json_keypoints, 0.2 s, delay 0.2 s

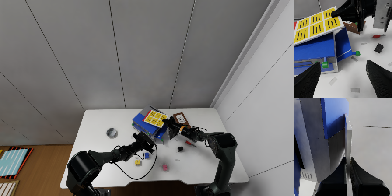R 432 -92 163, 64 73 -24, 14 20 97, 5. L 302 13 165, 61 -62 -50, -71 -70 1, 75. Camera -84 59 985, 67 -3 -74, -3 -100 2
{"right": {"points": [354.9, -179.4, 192.0, 430.1, -94.5, 150.6, 433.5, -89.4, 174.9]}, "left": {"points": [229.3, 87.6, 225.3, 268.1, -20.1, 165.6, 336.0, 46.9, 165.0]}}

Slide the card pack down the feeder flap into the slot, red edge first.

{"right": {"points": [354.0, -177.6, 195.6, 429.4, -92.9, 155.0, 432.3, -88.5, 174.3]}, "left": {"points": [229.2, 87.7, 225.5, 268.1, -19.9, 165.9, 335.8, 46.9, 165.2]}}
